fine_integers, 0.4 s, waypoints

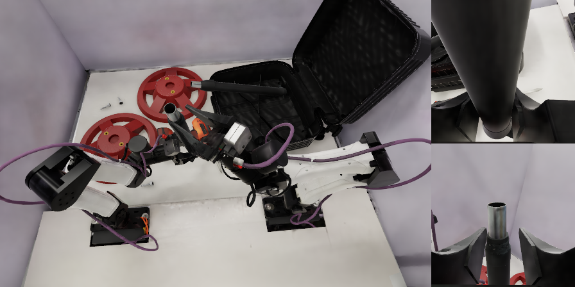R 93 19 468, 44 68 59, 72 -66 22, 45. L 194 13 148, 16 -99 3, -95 -17 -25, 35. Camera -200 -33 870, 49 -2 -87, -7 -100 -2
9328,1901,46772,-9632,-7073,-21999,4453,19360,1297,14790,11962,-13090,15276,3486

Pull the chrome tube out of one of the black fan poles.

10611,5247,48641,-9722,-7323,-21758,4413,19360,1297,14790,11962,-13090,15276,0
